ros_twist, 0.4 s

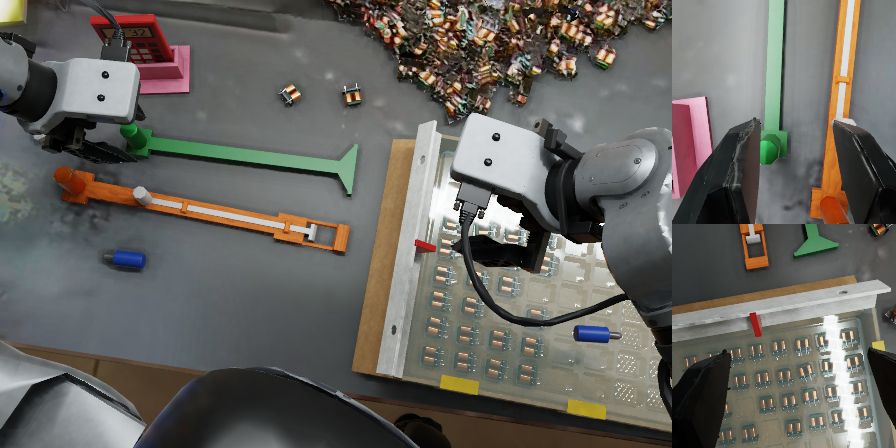R 295 -15 142, -8 49 -87, 99 15 -1, 78. L 217 303 85, 21 -47 -86, -92 -38 -2, 39. Camera 100 17 724, 20 11 -97, 47 -88 0

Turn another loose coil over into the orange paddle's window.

right_twist: {linear: {x: 0.000, y: 0.000, z: 0.000}, angular: {x: 0.00, y: 0.00, z: 0.00}}
right_gripper: {position: 0.079}
left_twist: {linear: {x: 0.034, y: -0.026, z: -0.001}, angular: {x: -0.01, y: 0.00, z: 0.08}}
left_gripper: {position: 0.040}
